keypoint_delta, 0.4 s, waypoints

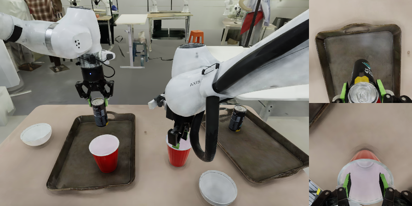R 93 478 482, 0 100 0, 58 0 82, 59. L -221 409 625, 0 100 0, 100 0 9, 53. Camera 576, 0 54 84, 100 -1 0

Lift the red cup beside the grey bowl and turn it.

R499507500501500500501500500 L500500500489500499512500501
